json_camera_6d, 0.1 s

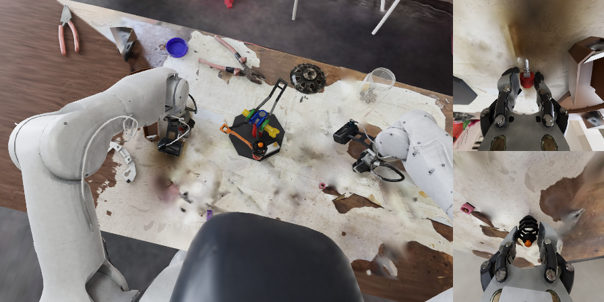R 420 45 855, 1 34 94, 78 -60 21, 40. L -150 -74 922, 0 33 94, -97 -25 9, 27. Camera 868, 0 -32 -95
{"right": {"position": [0.420, 0.045, 0.855], "rotation": [-0.631, -0.728, 0.269, 0.776, -0.597, 0.206], "gripper": 0.040}, "left": {"position": [-0.150, -0.074, 0.922], "rotation": [-0.262, 0.911, -0.320, -0.965, -0.246, 0.091], "gripper": 0.027}}

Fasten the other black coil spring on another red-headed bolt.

{"right": {"position": [0.420, 0.029, 0.816], "rotation": [-0.644, -0.723, 0.250, 0.765, -0.612, 0.202], "gripper": 0.000}, "left": {"position": [-0.146, -0.084, 0.890], "rotation": [-0.224, 0.915, -0.336, -0.974, -0.198, 0.110], "gripper": 0.000}}
